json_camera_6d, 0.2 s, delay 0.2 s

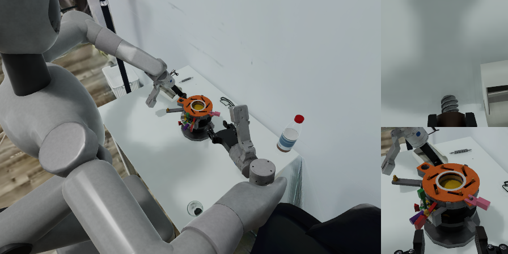R 92 0 779, -32 -50 80, 94 -26 21, 49. L -45 -159 1202, 39 32 87, -60 -63 50, 27. Camera 878, 0 -63 -78
{"right": {"position": [0.092, 0.000, 0.779], "rotation": [-0.101, -0.825, -0.556, 0.942, -0.259, 0.213], "gripper": 0.049}, "left": {"position": [-0.045, -0.159, 1.202], "rotation": [-0.700, 0.712, 0.050, -0.600, -0.625, 0.499], "gripper": 0.027}}

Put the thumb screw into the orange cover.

{"right": {"position": [0.093, 0.000, 0.779], "rotation": [-0.102, -0.825, -0.556, 0.942, -0.260, 0.213], "gripper": 0.050}, "left": {"position": [-0.045, -0.171, 1.187], "rotation": [-0.701, 0.711, 0.051, -0.599, -0.626, 0.499], "gripper": 0.000}}
